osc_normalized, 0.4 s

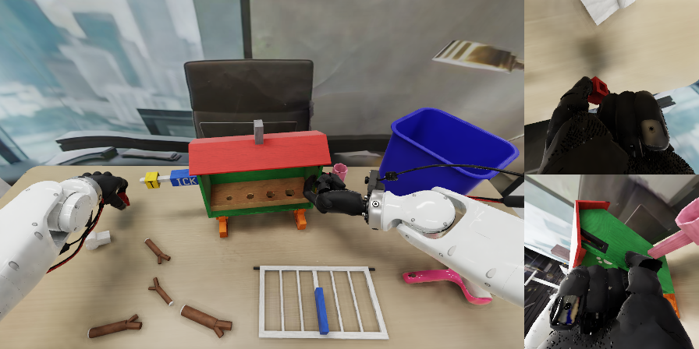R 586 -139 159, 96 11 -25, 12 -99 0, 5, tips -12 -145 197, -11 -152 190, -21 -125 110, -6 -125 109, 8 -117 98. L 589 397 58, 13 -23 -97, 87 50 0, 26, tips -14 124 206, -4 159 198, -19 123 108, -9 124 94, 8 116 92. Camera 166 -8 612, 69 1 -72, 1 -100 0

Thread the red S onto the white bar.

[0.000, 0.000, 0.000, 0.000, 0.000, 0.000, 1.00, 0.000, 0.000, 0.000, 0.000, 0.000, 0.000, 0.000, 0.000, 0.000, 0.000, 0.000, 0.000, 0.000, 0.000, 0.000, -0.034, -0.216, 0.299, -0.003, 0.000, -0.329, 1.00, 0.000, 0.000, 0.000, 0.000, 0.000, 0.000, 0.000, 0.000, 0.000, 0.000, 0.000, 0.000, 0.000, 0.000, 0.000]
